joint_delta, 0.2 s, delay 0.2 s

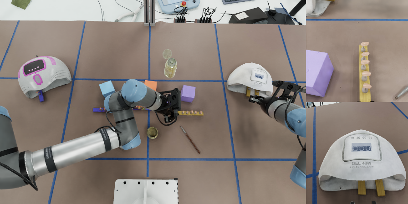R joints 34 -101 113 -58 75 82, 467 -503 100, 57 -17 -80, -28 -96 0, 27. L joints -26 -145 -59 -149 -115 4, 415 -138 38, -1 -60 -80, -100 2 0, 17. Camera 187 -15 796, 35 -2 -94, 0 -100 2

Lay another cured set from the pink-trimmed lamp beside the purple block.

R500500500500500500499 L503495524481504499483
